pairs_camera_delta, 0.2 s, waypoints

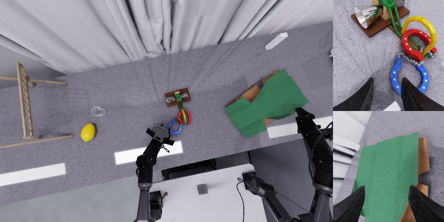R 592 17 683, 11 -74 66, 51 62 60, 62. L -6 88 800, 34 -52 78, 89 43 -10, 36. Camera 867, 0 -8 -100

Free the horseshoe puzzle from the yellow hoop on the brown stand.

R: position x=+25 y=-13 z=+18 rotation rx=+1.0 ry=+2.8 rz=+4.4 grip=+10 | L: position x=+25 y=-13 z=-21 rotation rx=+1.5 ry=+3.9 rz=+4.2 grip=-9
